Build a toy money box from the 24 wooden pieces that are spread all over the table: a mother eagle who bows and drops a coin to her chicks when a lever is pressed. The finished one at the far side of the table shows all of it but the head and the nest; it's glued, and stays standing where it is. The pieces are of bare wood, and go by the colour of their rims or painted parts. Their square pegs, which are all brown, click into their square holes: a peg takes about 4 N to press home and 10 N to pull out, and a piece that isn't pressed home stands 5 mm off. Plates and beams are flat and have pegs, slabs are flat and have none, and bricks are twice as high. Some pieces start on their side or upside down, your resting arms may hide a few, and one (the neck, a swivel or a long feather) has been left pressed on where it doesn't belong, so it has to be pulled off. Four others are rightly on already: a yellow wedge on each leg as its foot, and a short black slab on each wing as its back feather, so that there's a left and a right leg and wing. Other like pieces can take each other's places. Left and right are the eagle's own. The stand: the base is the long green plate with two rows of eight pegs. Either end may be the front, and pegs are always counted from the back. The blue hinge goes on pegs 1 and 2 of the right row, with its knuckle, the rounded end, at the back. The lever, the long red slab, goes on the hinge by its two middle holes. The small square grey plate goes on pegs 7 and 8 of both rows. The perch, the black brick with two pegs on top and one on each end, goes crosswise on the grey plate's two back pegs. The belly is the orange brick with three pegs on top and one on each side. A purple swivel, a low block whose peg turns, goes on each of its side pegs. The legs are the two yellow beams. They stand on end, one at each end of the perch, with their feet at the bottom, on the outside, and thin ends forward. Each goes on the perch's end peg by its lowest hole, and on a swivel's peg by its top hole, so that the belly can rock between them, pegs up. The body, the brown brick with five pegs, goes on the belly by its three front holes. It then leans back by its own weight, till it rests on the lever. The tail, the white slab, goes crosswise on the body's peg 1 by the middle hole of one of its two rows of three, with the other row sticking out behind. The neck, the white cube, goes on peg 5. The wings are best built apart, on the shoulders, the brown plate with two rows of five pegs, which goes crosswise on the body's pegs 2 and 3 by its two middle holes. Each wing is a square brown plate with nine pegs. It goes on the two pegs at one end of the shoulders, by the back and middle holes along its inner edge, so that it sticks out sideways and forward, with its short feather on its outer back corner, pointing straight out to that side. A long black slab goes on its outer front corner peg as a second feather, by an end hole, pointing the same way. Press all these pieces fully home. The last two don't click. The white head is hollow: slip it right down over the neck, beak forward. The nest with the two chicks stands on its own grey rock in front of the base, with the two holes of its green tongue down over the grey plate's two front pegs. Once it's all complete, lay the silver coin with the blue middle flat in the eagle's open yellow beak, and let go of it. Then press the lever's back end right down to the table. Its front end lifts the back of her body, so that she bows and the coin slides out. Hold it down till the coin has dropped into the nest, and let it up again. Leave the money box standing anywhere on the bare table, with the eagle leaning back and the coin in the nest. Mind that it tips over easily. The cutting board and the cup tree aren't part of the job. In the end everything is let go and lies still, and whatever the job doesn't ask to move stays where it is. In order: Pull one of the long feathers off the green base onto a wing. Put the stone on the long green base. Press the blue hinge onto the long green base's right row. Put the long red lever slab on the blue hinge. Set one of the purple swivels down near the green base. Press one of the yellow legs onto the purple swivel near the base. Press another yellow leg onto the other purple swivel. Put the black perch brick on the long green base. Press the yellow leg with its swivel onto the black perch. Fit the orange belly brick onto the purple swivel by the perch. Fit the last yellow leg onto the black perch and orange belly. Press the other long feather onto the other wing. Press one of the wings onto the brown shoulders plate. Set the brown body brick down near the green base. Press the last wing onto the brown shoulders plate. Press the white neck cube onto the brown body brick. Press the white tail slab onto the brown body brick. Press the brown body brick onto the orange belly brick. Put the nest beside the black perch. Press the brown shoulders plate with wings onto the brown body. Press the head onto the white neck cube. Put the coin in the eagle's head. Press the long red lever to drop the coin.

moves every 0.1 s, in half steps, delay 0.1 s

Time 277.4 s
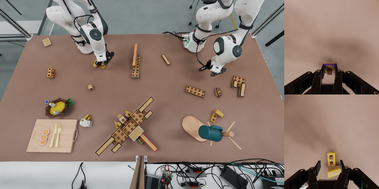C570 R411716403478597512453500412060e379563459 L633728391489596524410500457030e630565437

L451448435498494500490
L435454439498492500490
L418462450498490502490
L406466459500488504490
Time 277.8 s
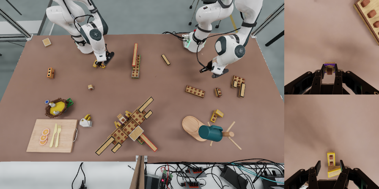C570 R411716403478597512453500412060e379563459 L628720382490597523411501455030e627564442

L400470467500488504490
L421478476500490504490
L419480480498490504490
L415482482500488504490
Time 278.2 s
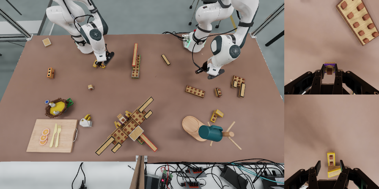C570 R411716403478597512453500412060e379563459 L616715378490597522413502452031e625563444

L405480483500486504490
L419484486500490504490
L415484486500490506490
L411484485500488506490
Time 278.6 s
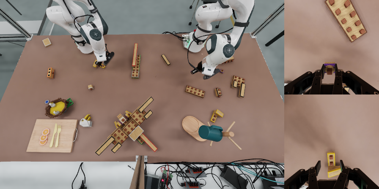C570 R411716403478597512453500412060e379563459 L605713376489597521415502448031e623563445

L401484483500486506490
L417488486500490506490
L411490485500490506490
L407492485502488506490
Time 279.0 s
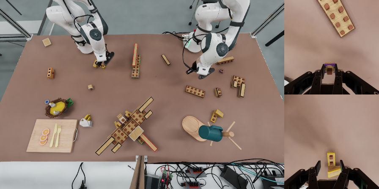C570 R411716403478597512453500412060e379563459 L593710374488597520417501444031e621563445

L395492485502486506490
L411496487502490506490
L405502485504490506490
L401506485506488508490
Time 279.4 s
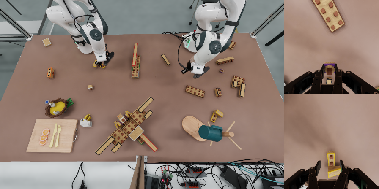C570 R411716403478597512453500412060e379563459 L584707373489598518420501441031e620563446

L389508482506486508490
L405510483506490508490
L399512483506490508490
L397512481506490508490
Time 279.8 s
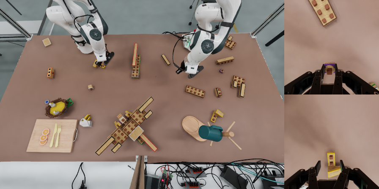C570 R411716403478597512453500412060e379563459 L571705372488598517423501437031e618564443

L389512478504488508490
L405514479504490506490
L403518477502490506490
L401520475502490506490
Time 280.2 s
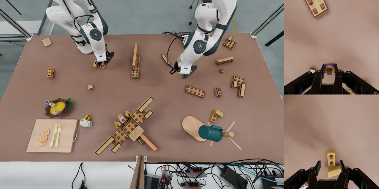C570 R411716403478597512453500412060e379563459 L559704371486598517426501433031e617565439

L391520474502490506490
L407520477502492506490
L401520477504492506490
L397522475504490506490
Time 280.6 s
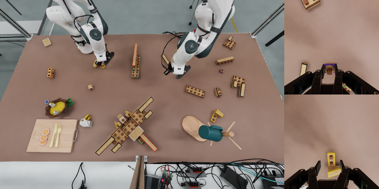C570 R411716403478597512453500412060e379563459 L549704370485598516429501430031e615566434

L387522474504488506490
L403522477504492506490
L399526477504492506490
L397526477504490506490
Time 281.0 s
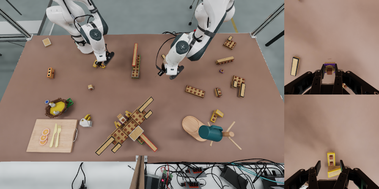C570 R411716403478597512453500412060e379563459 L537704368485598515432501427031e613569428

L387526474502488506490
L405526475502490508490
L401530475504490508490
L399532475504490506490
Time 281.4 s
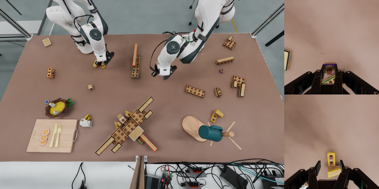C570 R411716403478597512453500412060e379563459 L523704367484598514435500424031e609572421

L391534470504488506490
L405532475504492506490
L401534477504492506490
L401536475504490504490
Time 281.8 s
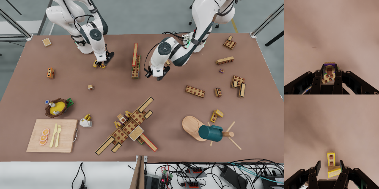C570 R411716403478597512453500412060e379563459 L512705365482598513438499421031e604576416

L391536474504488504490
L409536477506490504490
L407538479506490504490
L405542477506490502490
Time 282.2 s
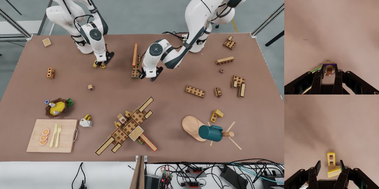C570 R411716403478597512453500412060e379563459 L499706363481597512442498418031e598581412

L397542475506490502490
L411540479506492502490
L407544479506490502490
L405548477506490502490
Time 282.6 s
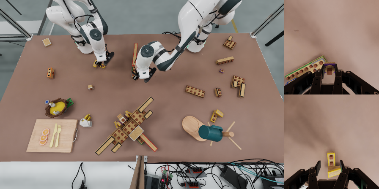C570 R411716403478597512453500412060e379563459 L488707362480597511446499416031e591587409

L397550475504488502490
L413548477504490502490
L409552477504490502490
L407556477506490502490
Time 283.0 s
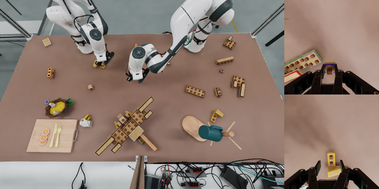C570 R411716403478597512453500412060e379563459 L477709360479597510449498414031e585594407

L399558473506488502490
L415556476506490502490
L417564476504490502490
L423568476504490502490
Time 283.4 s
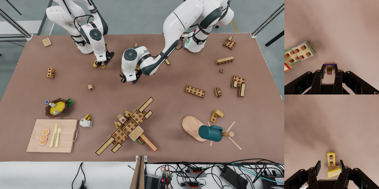C570 R411716403478597512453500412060e379563459 L465712359479597510453499412031e577603406

L429568474504490502490
L435564477504492502490
L447560477504494502490
L459560480504494502490
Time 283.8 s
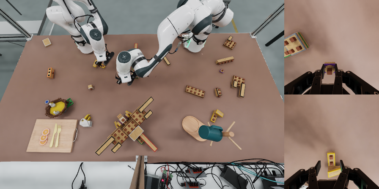C570 R411716403478597512453500412060e379563459 L456716358478597510456499410031e571613406

L469560480504494502490
L477560481504494502490
L483558483502494502490
L485558485502494502490
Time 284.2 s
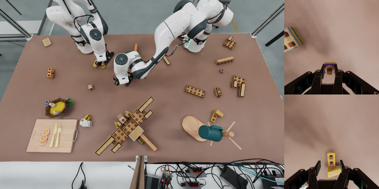C570 R411716403478597512453500412060e379563459 L452719357478597510457499410031e567619406

L485556487
L485556487
L487552485
L491548486
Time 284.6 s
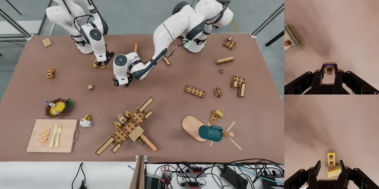C570 R411716403478597512453500412060e379563459 L450721357478597510458499409031e566622407

L495544486
L497540488
L499540488
L498538492
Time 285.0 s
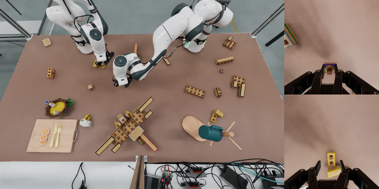C570 R411716403478597512453500412060e379563459 L449722356477597509458499409031e565625406

L500530494
L498520498
L498504498
L498494500
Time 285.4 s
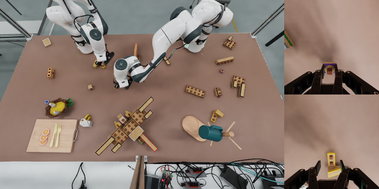C570 R411716403478597512453500412060e379563459 L450728355477597510459500409031e565629406

L498490502
L500490504
L502494506
L504496506
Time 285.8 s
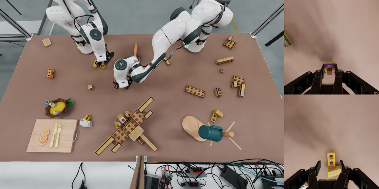C570 R411716403478597512453500412060e379563459 L449727355477597510460500408031e565629406

L506496504
L506498502
L506498502
L506500502
L508500502
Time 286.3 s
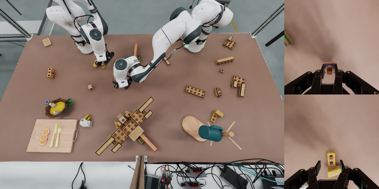C570 R411716403478597512453500412060e379563459 L448727355476597510460499409031e565629406

L508502502
L506500502
L504500500
hold
hold
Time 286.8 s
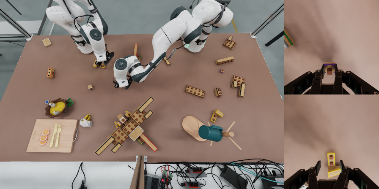C570 R411716403478597512453500412060e379563459 L449727356477597510459500409031e565628406

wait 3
L498512500
L498520500
L498524500
L496526498
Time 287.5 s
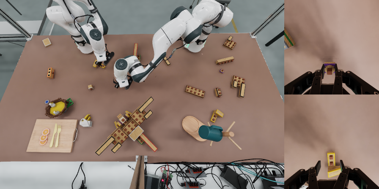C570 R411716403478597512453500412060e379563459 L450727356477597510459500409031e565628406

L496528496
L494530494
L494530494
L492528494
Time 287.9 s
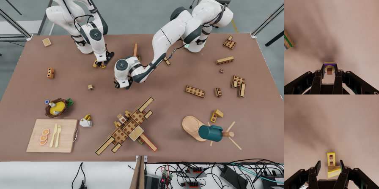C570 R411716403478597512453500412060e379563459 L450730356477597511459501409031e565629406

L492526494
L492522492
L492518492
L490514491
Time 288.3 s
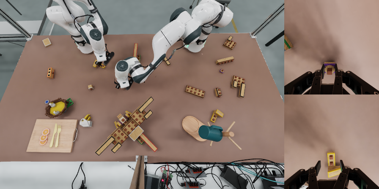C570 R411716403478597512453500412060e379563459 L450732357477597511460501409031e565630405

L490512491
L490510491
L490510491
L490510491
L492508492
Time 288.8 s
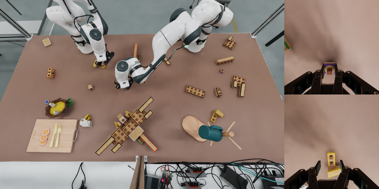C570 R411716403478597512453500412060e379563459 L450733357477597511459501409031e565630405

L492506492
L492502494
L494502498
hold
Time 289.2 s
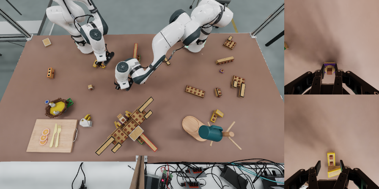C570 R411716403478597512453500412060e379563459 L449733355476597510459500409031e564632405

L500502504
L504502504
L504502504
L504500504
